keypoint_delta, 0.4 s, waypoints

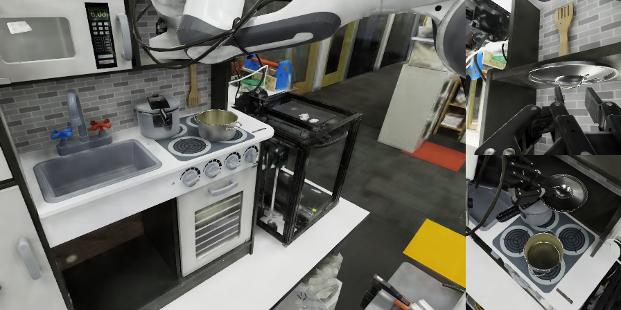R -110 124 805, 0 54 84, -100 3 -1, 30. Camera 377, 2 49 87, 100 -4 0

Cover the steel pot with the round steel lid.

R496507543499504498508500501
